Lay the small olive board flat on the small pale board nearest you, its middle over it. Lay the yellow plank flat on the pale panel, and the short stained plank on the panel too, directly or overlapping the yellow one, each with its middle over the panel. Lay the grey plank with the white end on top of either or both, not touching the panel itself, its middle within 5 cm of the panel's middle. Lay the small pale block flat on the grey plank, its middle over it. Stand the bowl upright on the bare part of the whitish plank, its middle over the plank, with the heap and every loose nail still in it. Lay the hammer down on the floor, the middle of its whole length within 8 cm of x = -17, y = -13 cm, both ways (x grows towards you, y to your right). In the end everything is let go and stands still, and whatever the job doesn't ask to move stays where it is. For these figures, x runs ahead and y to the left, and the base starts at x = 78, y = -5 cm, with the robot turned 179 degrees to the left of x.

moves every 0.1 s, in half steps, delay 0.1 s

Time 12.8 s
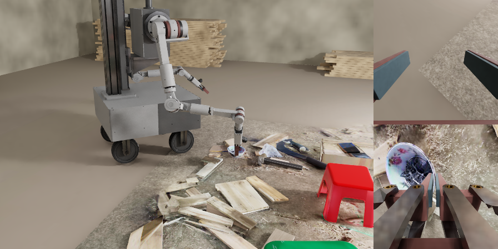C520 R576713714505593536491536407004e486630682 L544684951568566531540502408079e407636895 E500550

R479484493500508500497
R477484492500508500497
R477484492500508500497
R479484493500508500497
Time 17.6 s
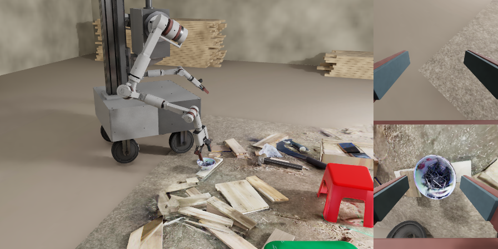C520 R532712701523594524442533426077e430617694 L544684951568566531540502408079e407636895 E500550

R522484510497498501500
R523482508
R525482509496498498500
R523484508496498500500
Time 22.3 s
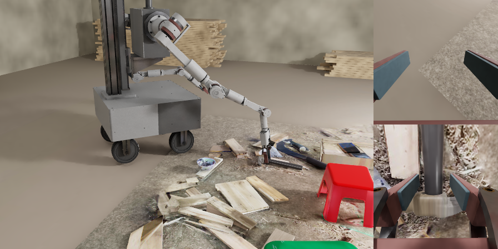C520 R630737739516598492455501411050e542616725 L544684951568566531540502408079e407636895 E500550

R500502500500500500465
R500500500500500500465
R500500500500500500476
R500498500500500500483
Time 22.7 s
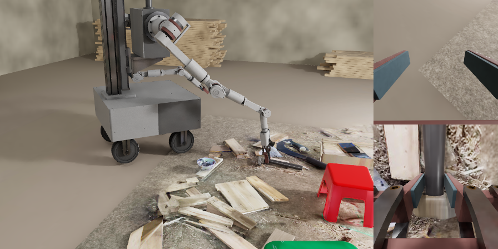C520 R630738739516598493454501411032e542616725 L544684951568566531540502408079e407636895 E500550

R500498500500500500483
R500500500500500500483
R502488501
R502474501
R502472501
R503472499
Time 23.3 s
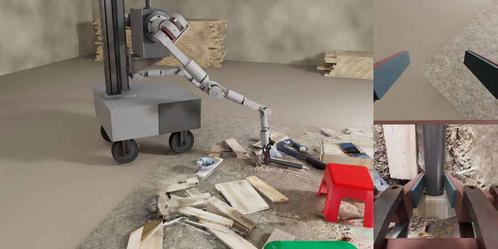C520 R630735737516598492454500411032e540617725 L544684951568566531540502408079e407636895 E500550

R500472500
R502472501
R502472501
R502470501
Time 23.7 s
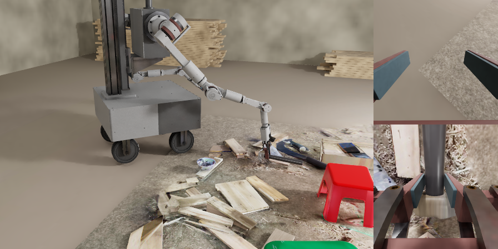C520 R629729737515598492454499411032e537620724 L544684951568566531540502408079e407636895 E500550

R502482501
R493486497500496500490
R484484491500492500490
R483484488500492500490
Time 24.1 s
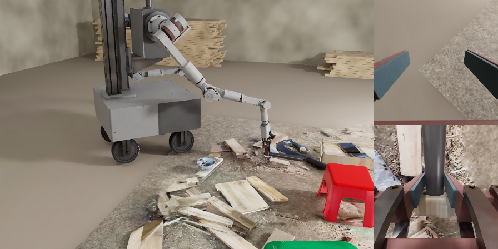C520 R628725737516598492456500410032e534622724 L544684951568566531540502408079e407636895 E500550

R481484488500492500490
R483482488500492500490
R481484488500494500490
R482484486501494498490
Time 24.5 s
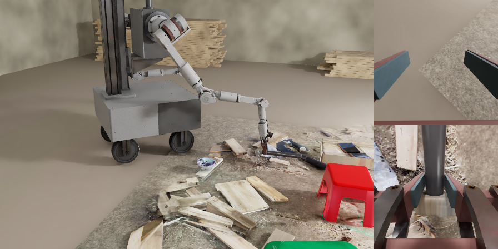C520 R624721735516599493462500408032e528625721 L544684951568566531540502408079e407636895 E500550

R483484488500492500490
R483484488500492500490
R483482488501492498490
R482484486500492500490
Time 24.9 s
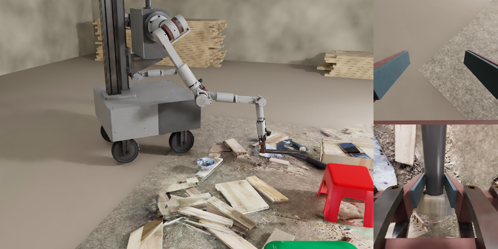C520 R620718733516599495468500405032e523628718 L544684951568566531540502408079e407636895 E500550

R482484486500492500490
R483482488498494499490
R481482488498494499490
R483482488501492498490
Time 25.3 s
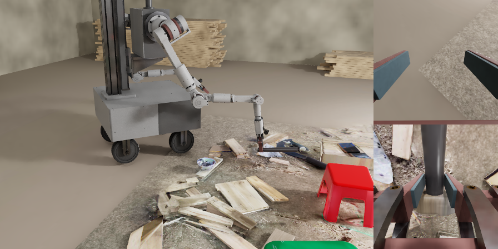C520 R616714730516599495473499404032e518630715 L544684951568566531540502408079e407636895 E500550

R484484486500492500490
R492492492
hold
hold
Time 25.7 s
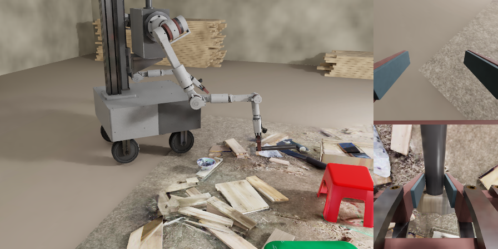C520 R614712728516599495477499403032e515631713 L544684951568566531540502408079e407636895 E500550

hold
hold
hold
R488506493501498498490e485504489
R457530468502490501490e454512467
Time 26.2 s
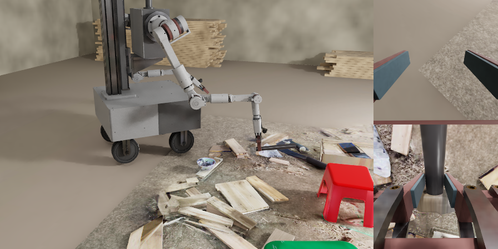C520 R614712728517598496478500403032e513631711 L544684951568566531540502408079e407636895 E500550

R415554439501480503490e417516440
R382564415499476502490e384514416
R362560402497472501490e368502403
R356548401497470501490e364488401
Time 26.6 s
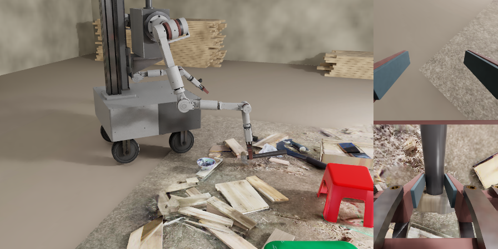C520 R595723716518598500494501400032e496633699 L544684951568566531540502408079e407636895 E500550

R368532413497472501490e378476409
R393516431497478501490e405472428
R433506458499486502490e442480457
R473502482e479492484
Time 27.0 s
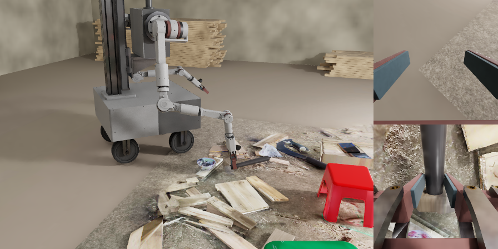C520 R571728700517598502513500401032e474630682 L544684951568566531540502408079e407636895 E500550

R495500496
hold
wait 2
R499512502
R497524501
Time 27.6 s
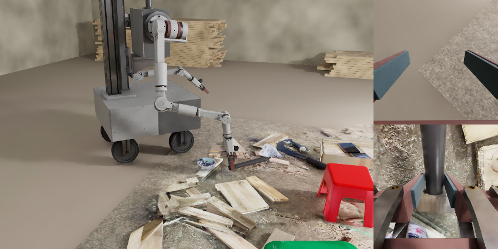C520 R569729698517598502514500401032e471629681 L545684951568566531540502408079e407636895 E500550

R497526503
R497526503
R497526503
R497522503
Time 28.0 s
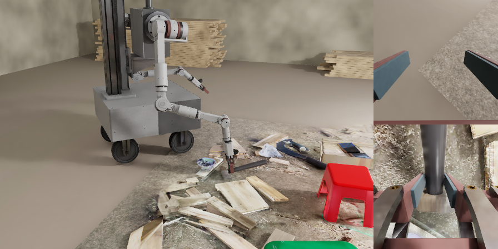C520 R569734699517598503514500401032e472629682 L545684951568566531540502408079e407636895 E500550

R497516501
R497512501
R497506501500500500514
R500502500500500500511
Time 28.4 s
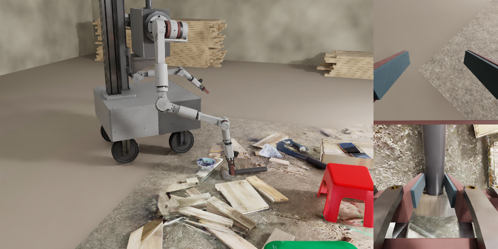C520 R569737698518598503514500401032e473630683 L544684951568566531540502408079e407636895 E500550

R498500499500500500509
hold
hold
hold
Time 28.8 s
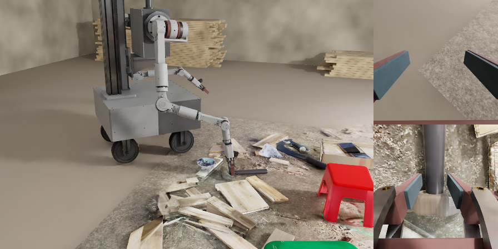C520 R569737699518598503514500401041e472630683 L544684951568566531540502408079e407636895 E500550

R500488500500500500537
R500476500500500500537
R500472500500500500525
R500474500500500500508
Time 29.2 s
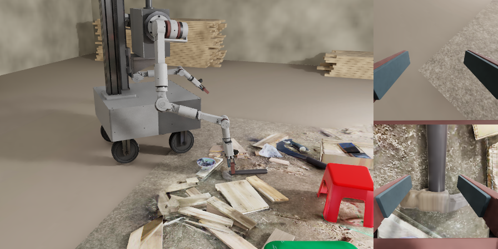C520 R569734699518598503514500401074e472629682 L544684951568566531540502408079e407636895 E500550

R501472498
R499472497
R500472500
R500472500
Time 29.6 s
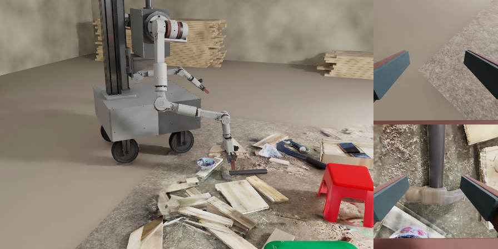C520 R569728699518598503514500401078e471629681 L544684951568566531540502408079e407636895 E500550

R501482498
R501494498
hold
hold
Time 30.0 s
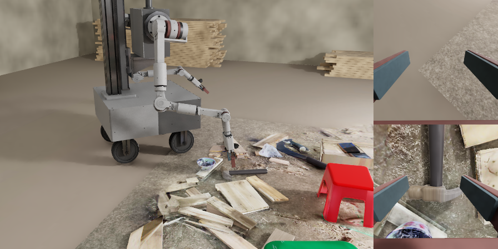C520 R569725699518598503514500401078e471629680 L544684951568566531540502408079e407636895 E500550

hold
R508502491500506500500e508502501
R532510462500522500500e527504503
R559516430499542502500e555506504
R578518405502560501500e578506506
R589516395504570500500e590504509
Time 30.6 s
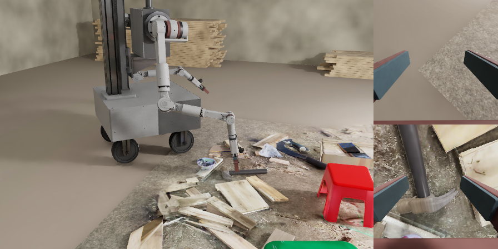C520 R577728688517599499490501401078e479629681 L544684951568566531540502408079e407636895 E500550

R589516397508578501500e603498510
R583514414513580501500e607492510
R573510433514576502500e603486508
R560508457516570503500e593480506
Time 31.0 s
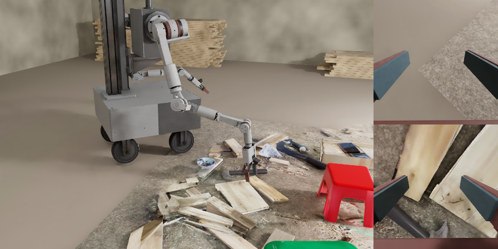C520 R594732667514599497435506424078e499629683 L544684951568566531540502408079e407636895 E500550

R551506479516558503500e579480504
R536502492514544504500e560482502
R522500499508526501500e536488503
R511498500503508499500e513496501
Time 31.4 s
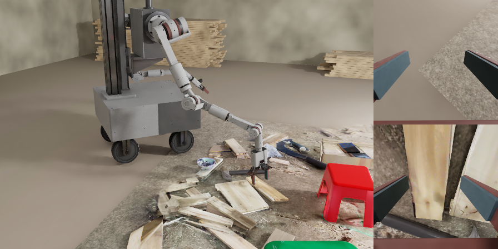C520 R604733663511599503410511458078e515625683 L544684951568566531540502408079e407636895 E500550

hold
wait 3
R503512499
R504524500
R507526499
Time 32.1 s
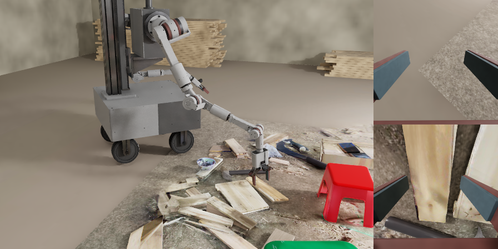C520 R605735663511599503410511458078e517624684 L544684951568566531540502408079e407636895 E500550

R507524499
R512512503499500502500
R516502509498500504500
R513502506498500506500
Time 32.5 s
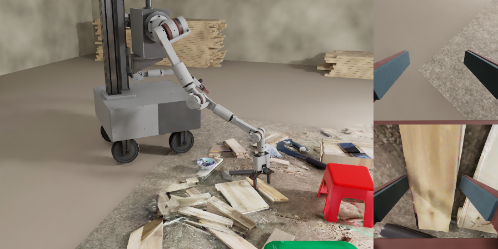C520 R607739663510599502410510458078e522622684 L544684951568566531540502408079e407636895 E500550

R507504503497500507500
R506504502496500509500
R504504500496500509500
R504502500497500507500
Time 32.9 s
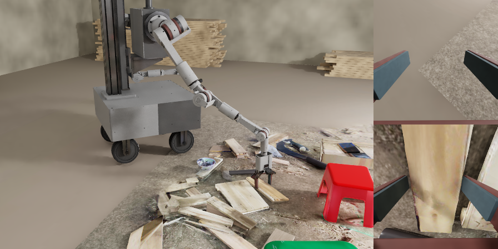C520 R608741663504600499409503458078e530619685 L544684951568566531540502408079e407636895 E500550

R504500502497500507500
R502500501498500504480
R503498499500500500480
R500498500500500500483
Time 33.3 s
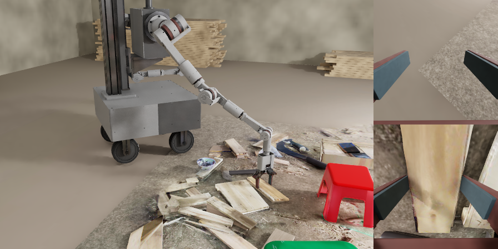C520 R608741664500600498409499458075e535615685 L544684951568566531540502408079e407636895 E500550

R500500500500500500483
R500500500500500500483
R500486500
R500476500
R501474498
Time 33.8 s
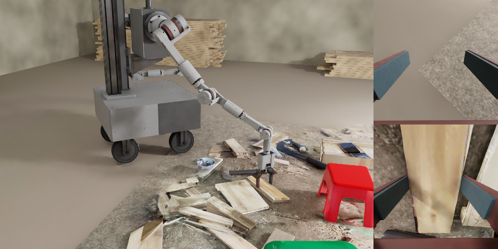C520 R608739663500600497409499458075e534616685 L544684951568566531540502408079e407636895 E500550

R500474500
R500474500
R500472500
R500472500
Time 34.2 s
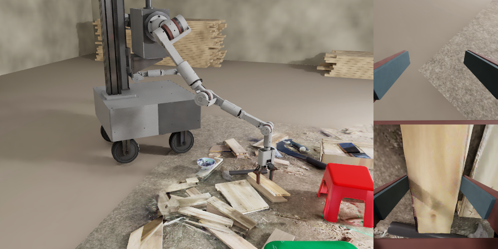C520 R608733663500600497409499458075e530619685 L544684951568566531540502408079e407636895 E500550

R500474500
R500484500
R500494500
hold
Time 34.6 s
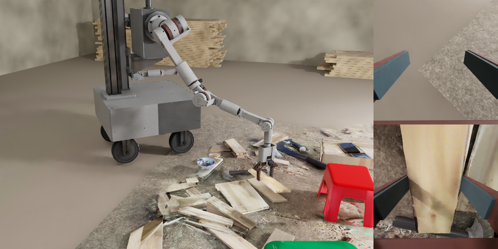C520 R608729663500600497409499458075e528620685 L544684951568566531540502408079e407636895 E500550

hold
hold
R471510485504504502490e479506489
R405524448508514501490e424520465
R359524414508518501490e382524446
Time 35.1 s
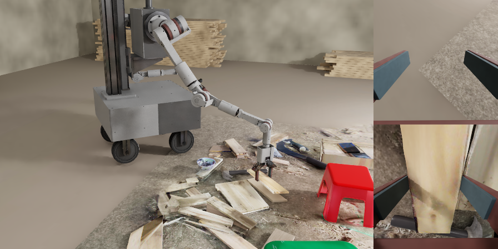C520 R604730662500600500408500461075e524621683 L544684951568566531540502408079e407636895 E500550

R380514421505514502490e405514454
R445506461501506503490e461502480
R489502491
hold
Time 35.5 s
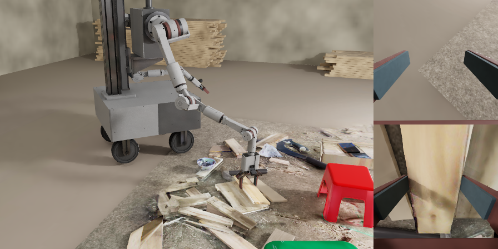C520 R584733649499600503405500469075e508624676 L545684951568566531540502408079e407636895 E500550

hold
hold
R500510500
R499522502500498500490
R499526502500496500490
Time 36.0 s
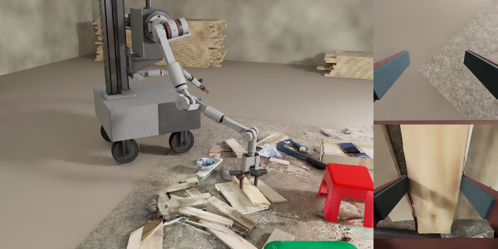C520 R584735649499600503405500468075e509624676 L545684951568566531540502408079e407636895 E500550

R500518500
R500510500
R500510500
R500506500500500500514
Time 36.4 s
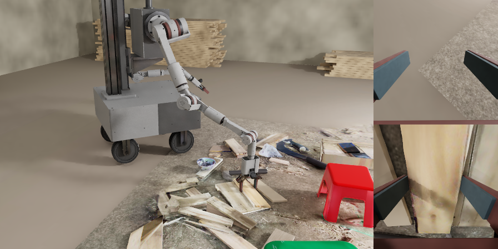C520 R584738649499600503406500467075e510623676 L545684951568566531540502408079e407636895 E500550

hold
hold
hold
hold
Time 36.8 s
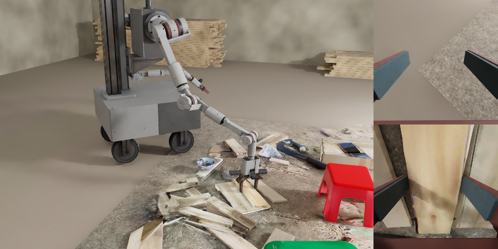C520 R585739649499600503406500467077e510623676 L545684951568566531540502408079e407636895 E500550

hold
R500486500
R500474500
R502472501
R500474500
R501474498
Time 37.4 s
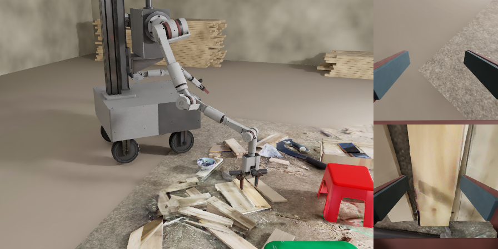C520 R585734649499600503406500467077e509624676 L545684951568566531540502408079e407636895 E500550

R500472500
R500480500
R495486491500496500500
R490484483500494500500
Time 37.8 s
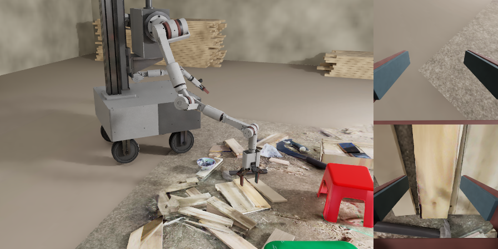C520 R585729649499600503406500466077e507624675 L544684951568566531540502408079e407636895 E500550

R487484479500494500500
R489484480500494500500
R490484478498494499500
R490484478498492499500
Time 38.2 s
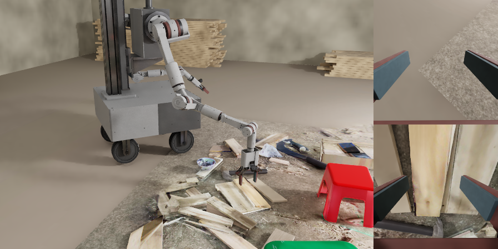C520 R582726645499600503408500461077e504623673 L544684951568566531540502408079e407636895 E500550

R487484479500492500500
R489484480
R494490489
R499498497
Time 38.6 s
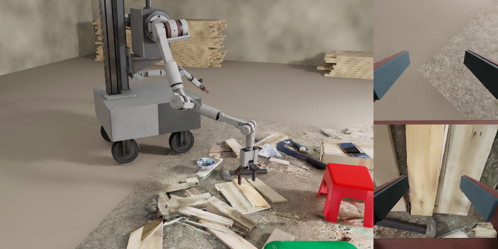C520 R580723641499600503409500458077e502623670 L544684951568566531540502408079e407636895 E500550

hold
hold
R496500494500496500500e495498496
R486508477501490498500e492492483
R472516453503486499500e488484467
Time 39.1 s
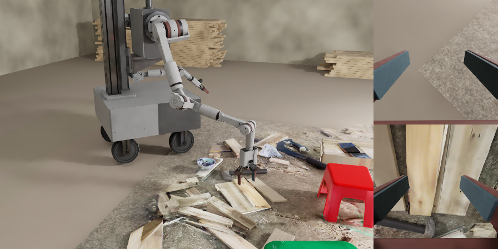C520 R580723640499600503411501455077e501622669 L544684951568566531540502408079e407636895 E500550

R458520431502482501500e490474454
R451520413502480501500e487468444
R443516401500478500500e489460441
R439508390498480499500e484458441
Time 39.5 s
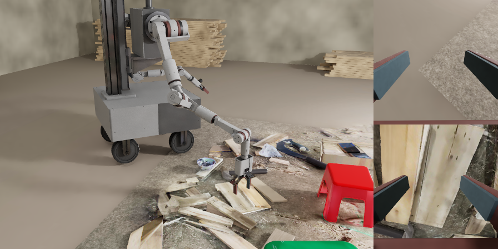C520 R571727625500600505419503442077e499616659 L544684951568566531540502408079e407636895 E500550

R438502388496482498500e487456444
R442494392496484498500e489458450
R448490403496486500500e494462458
R461490424494490499500e494470469
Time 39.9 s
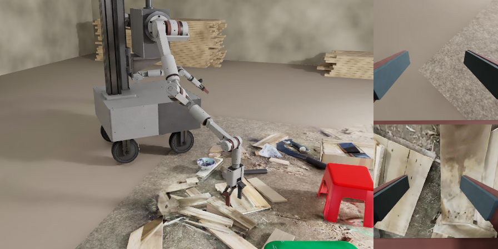C520 R559728602501600503428502430077e496608648 L544684951568566531540502408079e407636895 E500550

R476492455e493482482
R489496484e497492492
hold
hold
